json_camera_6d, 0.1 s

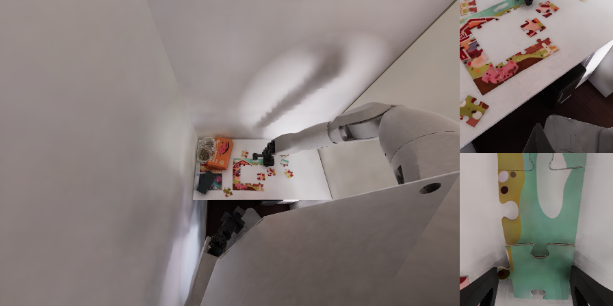R 255 65 1043, 0 45 89, 4 -89 45, 55. L 49 296 747, 47 -29 83, 79 55 -26, 0. Base. Head -38 65. Camera 983, 0 -44 -90
{"right": {"position": [0.255, 0.065, 1.043], "rotation": [-0.999, -0.035, 0.018, 0.039, -0.892, 0.451], "gripper": 0.055}, "left": {"position": [0.049, 0.296, 0.747], "rotation": [0.385, -0.784, -0.488, 0.792, 0.552, -0.262], "gripper": 0.000}, "base": [0.000, 0.000, 0.000], "head": [-0.668, 1.131]}

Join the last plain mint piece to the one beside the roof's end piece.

{"right": {"position": [0.255, 0.065, 1.043], "rotation": [-0.999, -0.034, 0.017, 0.038, -0.892, 0.451], "gripper": 0.070}, "left": {"position": [0.049, 0.296, 0.747], "rotation": [0.386, -0.783, -0.489, 0.792, 0.553, -0.261], "gripper": 0.000}, "base": [0.000, 0.000, 0.000], "head": [-0.668, 1.130]}
